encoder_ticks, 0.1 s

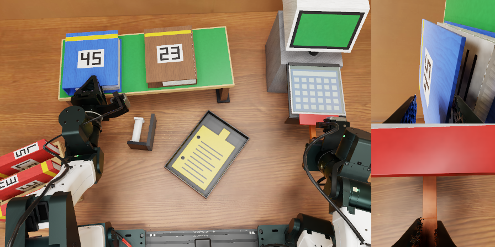R joints -17 43 32 -40 -8 -10, 226 -296 152, 63 -5 -77, -8 -100 0, 12. L joints 4 84 25 47 4 85, 404 268 181, 98 1 -21, -21 -11 -97, 31. Camera 16 22 931, 34 1 -94, -3 -100 -2
1860,2536,2408,1592,1961,1938,12,2095,3001,2328,2578,2092,3013,31

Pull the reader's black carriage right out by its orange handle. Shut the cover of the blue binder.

1859,2536,2407,1594,1961,1938,5,2096,2999,2322,2584,2088,3015,31
